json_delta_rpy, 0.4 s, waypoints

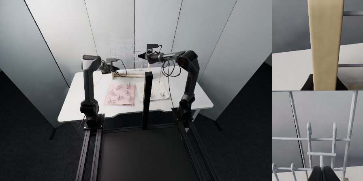R 464 -118 263, 93 -4 -38, -5 -100 -3, 2. L 527 199 110, 86 -12 -49, -12 -99 1, 11. Camera -487 81 780, 71 -8 -70, -11 -99 0

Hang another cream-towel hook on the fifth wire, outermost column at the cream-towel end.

{"right": {"position": {"x": -2.0, "y": -1.3, "z": -20.1}, "rotation": {"roll": -2.2, "pitch": 1.9, "yaw": 0.4}, "grip": 0.00}, "left": {"position": {"x": -0.8, "y": -1.8, "z": -1.0}, "rotation": {"roll": 0.3, "pitch": 0.0, "yaw": -0.4}, "grip": 0.00}}
